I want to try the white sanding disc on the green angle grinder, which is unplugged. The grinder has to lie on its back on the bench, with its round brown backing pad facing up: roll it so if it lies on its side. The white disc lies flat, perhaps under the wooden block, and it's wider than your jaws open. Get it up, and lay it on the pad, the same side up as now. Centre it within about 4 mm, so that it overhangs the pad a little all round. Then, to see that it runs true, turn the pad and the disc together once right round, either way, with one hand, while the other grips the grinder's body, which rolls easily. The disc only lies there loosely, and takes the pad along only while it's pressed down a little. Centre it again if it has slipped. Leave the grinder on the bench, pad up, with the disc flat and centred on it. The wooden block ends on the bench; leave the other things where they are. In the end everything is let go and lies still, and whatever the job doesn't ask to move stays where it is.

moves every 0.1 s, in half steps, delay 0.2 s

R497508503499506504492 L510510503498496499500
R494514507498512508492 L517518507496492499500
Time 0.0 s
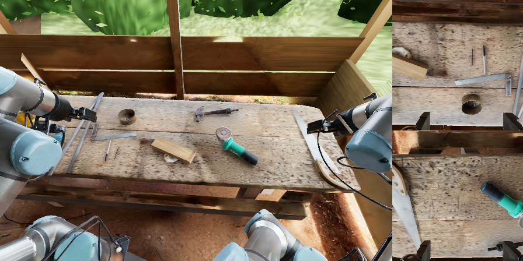C549 R606624350502588547401497510087 L395620369503587548400500507088

R485534514493528517492 L541542516493482496500
R479552521489542524490 L562564525487472494500
R470574531483560535500 L589594537484460491500
R462592537481574542500 L610616545480450490500
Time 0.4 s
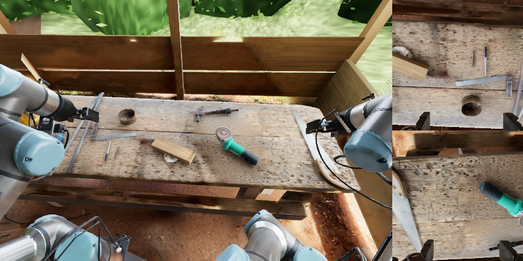C549 R605625350501589546401494515080 L397623369502588547400501503088

R456606543477584548500 L627632550477444487500
R453614546476592551500 L636642555475440486500
R450618550476594553500 L642648555475438486500
R450620550475596555500 L644650556473436486500
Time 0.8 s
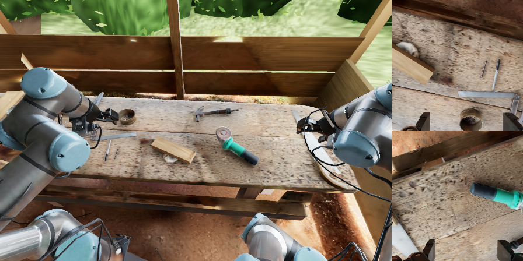C549 R601635355498592539412480543077 L410635375498592540401505484088

R448622549475598555500 L646652556473434486500
R448622549475598555500 L646652556473434486500
R447622551475598555500 L647650559473434486500
R447620551475598557500 L647650559473434486500
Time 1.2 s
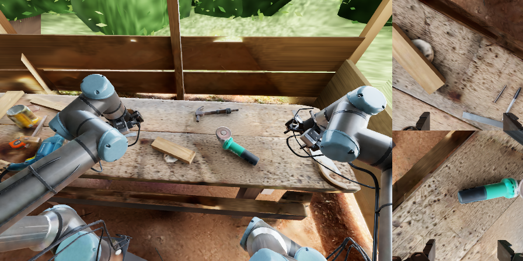C549 R595649361491594532442469575077 L427653381494596528409507458088

R447620551475598557500 L647650559473436486500
R445620550475598557500 L648652557473436486500
R445620550475598557500 L644648556475436486500
R445620550475598557500 L640644554475438486500
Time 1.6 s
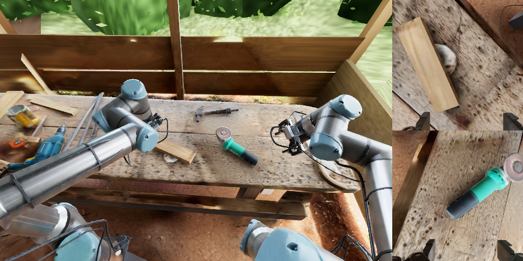C549 R589664367481594528485469594077 L444671389494599515425506434088

R445622552475598557500 L620642546479448487500
R445624552475598557500 L599642540482456490500
R445626552477586549500 L569638527488470492500
R443628552481572542500 L543632517493482496500
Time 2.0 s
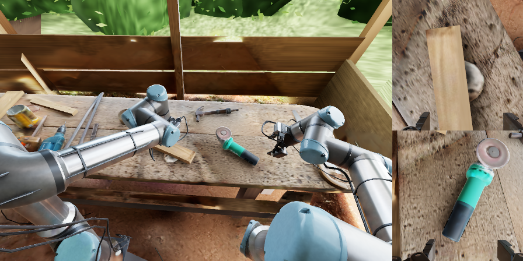C549 R583678373470591529531481593077 L461689395498600504444502417088

R446620549487550530500 L524608509497490497500
R448614543492530519500 L511588503
R457592533495516511500 L506558502
R465574525496508505500 L502536499
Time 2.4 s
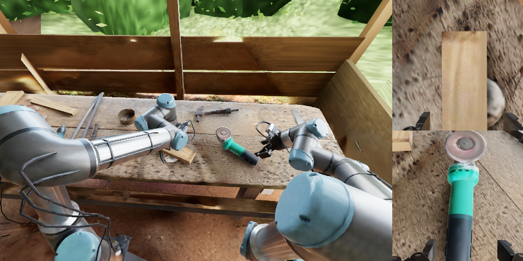C549 R576693380463587532561496580077 L467704398500600500452500412088

R476548516 L502520499
R486530511 L501510498
R492516506 L500506500
R497510503
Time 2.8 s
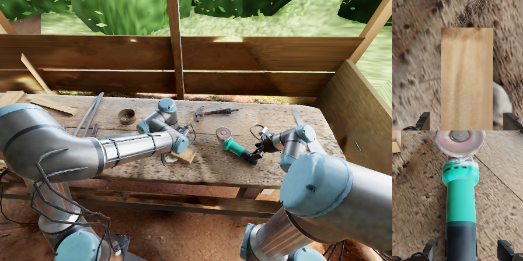C549 R572703383462587532565500576077 L467710398500600500453500412088

R498506499
hold
hold
hold
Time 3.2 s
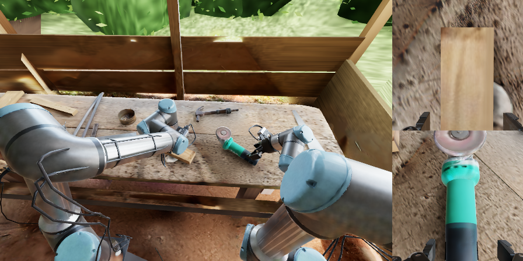C549 R571704384462587532565500576077 L467710398500600500453500412088

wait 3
R501510496 L493506502
R504520495 L486514504
R502538492 L482530505
R500552492 L482542505
R494560500 L486548504
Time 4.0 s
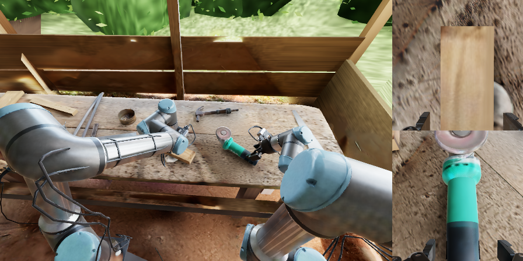C549 R571706383462587532565500576077 L467711398500600500453500412088

R486564506 L491548503
R484556512 L493536502
R481550513 L496524501
R486534511 L498514499
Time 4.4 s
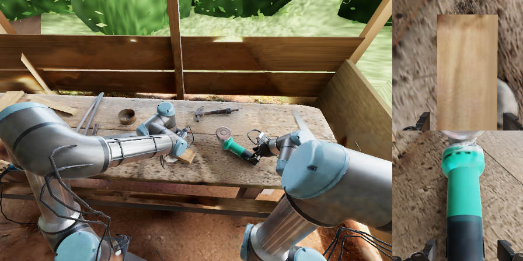C549 R571712383462587532565500576077 L465716398500600500453500412088

R491522508 L498508499
R494512505
R498506501
hold
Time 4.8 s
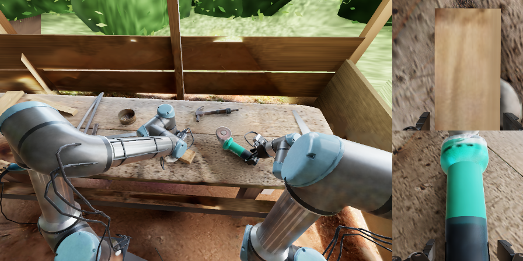C549 R569717384462587532565500576077 L465718398500600500453500412088

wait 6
L502496501
L502496501
hold
hold
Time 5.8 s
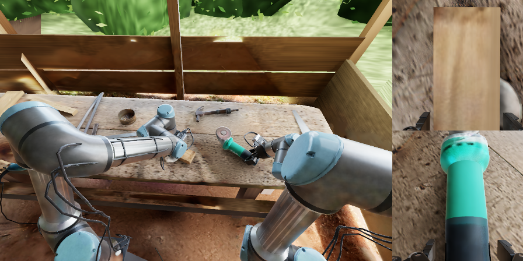C549 R569718384462587532565500576077 L465719398500600500453500412088

R500500500500498500460 L502500501500500500460
R500500500500498500460 L500500500500500500460
R500500500500498500460 L500502500500500500460
hold
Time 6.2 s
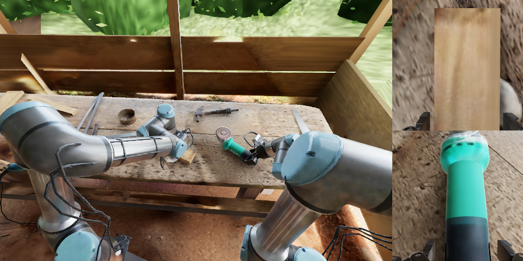C549 R569718384462587532565500576077 L465718398500600500453500412088

R501498502502500501460 L500502500500500500460
R501498502502500501460 L500502500500500500460
R499498502502500501460 L500502500500500500460
R499498502500500500460 L500502500500500500460
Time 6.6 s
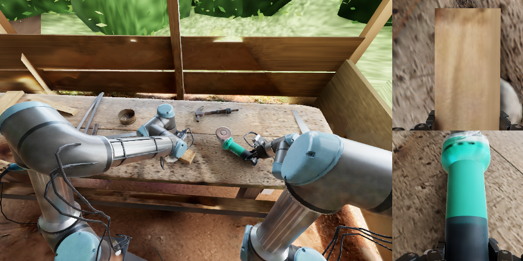C549 R569718384462587532564500577053 L465718398500600500453500412071

hold
hold
hold
hold
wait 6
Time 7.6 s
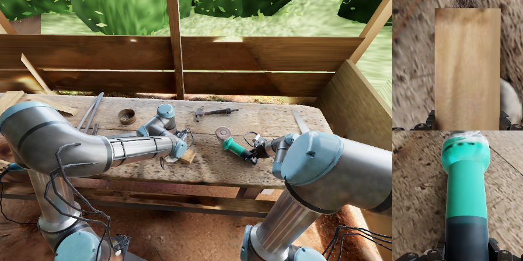C549 R569717384462587532564500577053 L465718399500600500453500412071

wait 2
L500488500
L500476500
L499450502
L501426504
L504420522
L506426535
L511446568
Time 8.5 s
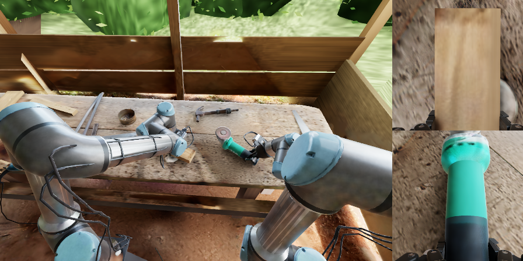C549 R569717384462587532564500577053 L465714399500600500453500412071

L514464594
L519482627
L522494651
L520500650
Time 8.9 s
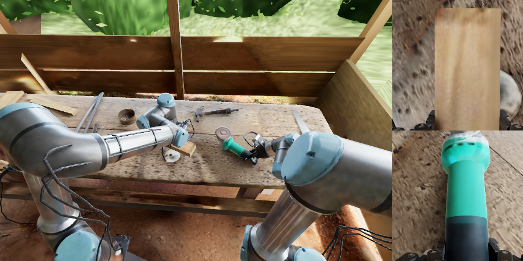C549 R569717384462587532564500577053 L466707405500600500453500412071

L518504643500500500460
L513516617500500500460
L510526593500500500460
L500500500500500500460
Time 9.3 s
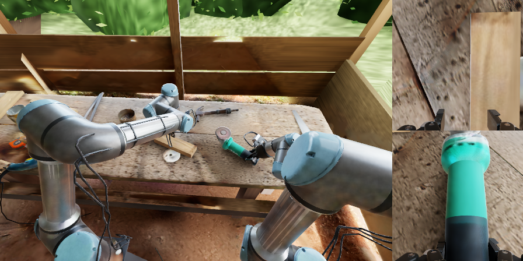C549 R569717384462587532564500577053 L469707423500600500453500412053

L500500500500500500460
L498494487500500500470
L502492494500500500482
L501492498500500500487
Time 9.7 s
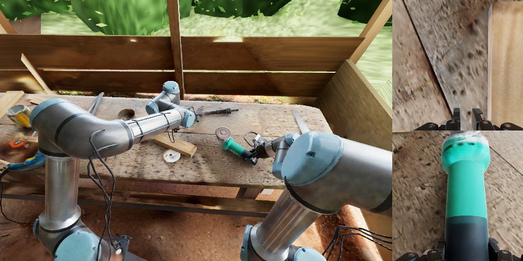C549 R569717384462587532564500577053 L470709428500600500453500412016

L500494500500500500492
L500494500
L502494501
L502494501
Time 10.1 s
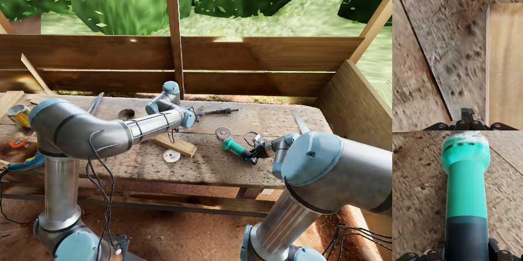C549 R569717384462587532564500577053 L470709428500600500453500412000

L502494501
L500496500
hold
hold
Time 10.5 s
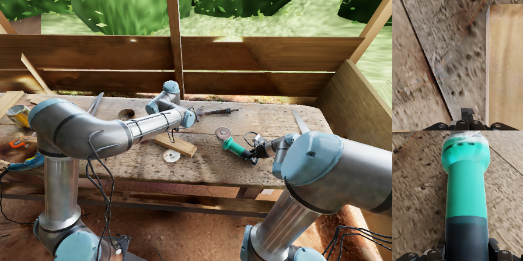C549 R569717384462587532564500577053 L470708428500600500453500412000

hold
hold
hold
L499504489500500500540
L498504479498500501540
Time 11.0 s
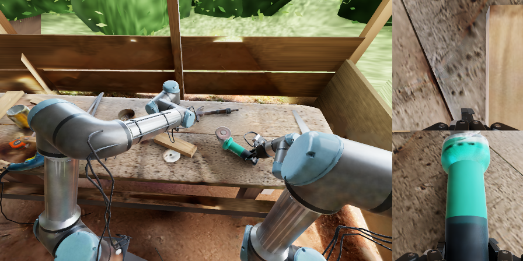C549 R569717384462587532564500577053 L470708428500600500453500412000

L495506461495500503540
L495506446493500504540
L492508435493500504540
L493508427490500505540
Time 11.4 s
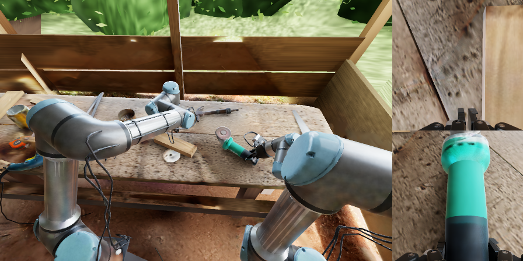C549 R569717384462587532564500577053 L470708426500600499453499412016

L491508424490500505540
L492510422490500505540
L493508431490500505540
L494508442493500504533
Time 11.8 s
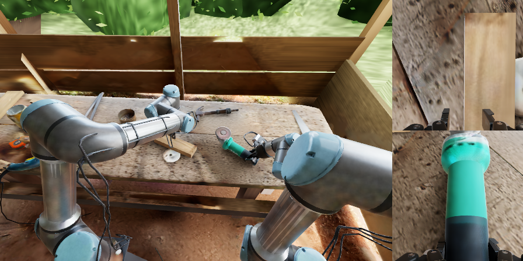C549 R569717384462587532564500577053 L469709417497600495453495412049

L496504459495500503517
L497504474498500501508
L498502485498500501507
L500502492
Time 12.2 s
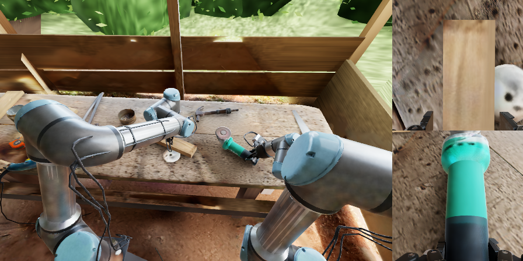C549 R569717384462587532564500577053 L468710410496600492453491412083

hold
hold
hold
hold
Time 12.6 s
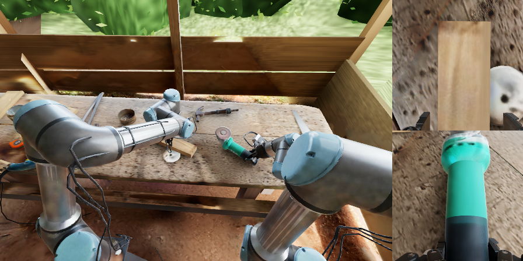C549 R569717384462587532564500577053 L468710409495600492453490412088

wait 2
L497510503
L497522503
L495538503
L493554502
L492556500
L492554498
